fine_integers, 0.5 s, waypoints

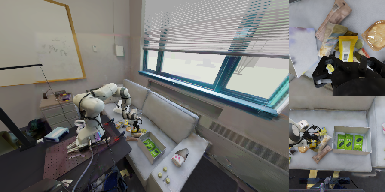R 493 31 40, -8 -28 -96, 4 96 -29, 76. Camera -73 -677 1075, 62 64 -45, 74 -67 6
49314,3120,4007,-851,-30399,4450,7613

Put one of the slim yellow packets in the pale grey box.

49304,3297,3094,-1059,-30338,4140,7627
